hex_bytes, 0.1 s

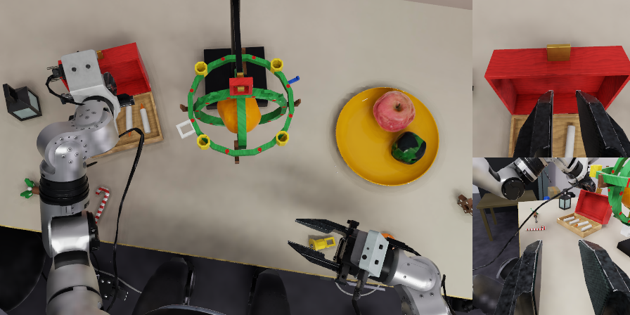R 90 646 46, -94 0 35, 35 1 94, 29. L -228 700 308, -19 62 76, 97 0 23, 18. Camera 828, 0 97 24, 100 0 0

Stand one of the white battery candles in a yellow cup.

800800800800800800A7077980E8227DB759832C7A
